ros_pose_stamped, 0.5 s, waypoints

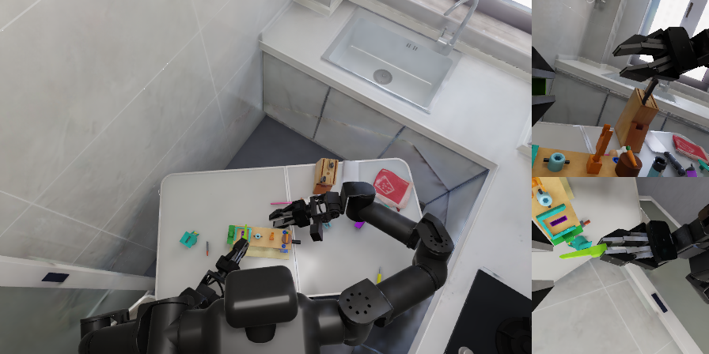R 311 -67 313, -9 92 -37, 55 36 76, 27. L 244 52 268, 80 -56 -18, -34 -19 -92, 16. Camera 76 -20 1373, 35 -2 -93, -8 -100 0
right_pose: {position: {x: 0.3113, y: -0.0668, z: 0.3130}, orientation: {x: -0.213, y: -0.799, z: -0.525, w: 0.199}}
right_gripper: {position: 0.0274}
left_pose: {position: {x: 0.2436, y: 0.0522, z: 0.2676}, orientation: {x: -0.471, y: 0.609, z: -0.610, w: 0.189}}
left_gripper: {position: 0.0158}

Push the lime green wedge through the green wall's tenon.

right_pose: {position: {x: 0.3110, y: -0.0669, z: 0.3130}, orientation: {x: -0.213, y: -0.799, z: -0.525, w: 0.199}}
right_gripper: {position: 0.0286}
left_pose: {position: {x: 0.1986, y: 0.1182, z: 0.1694}, orientation: {x: -0.360, y: 0.641, z: -0.623, w: 0.265}}
left_gripper: {position: 0.0000}
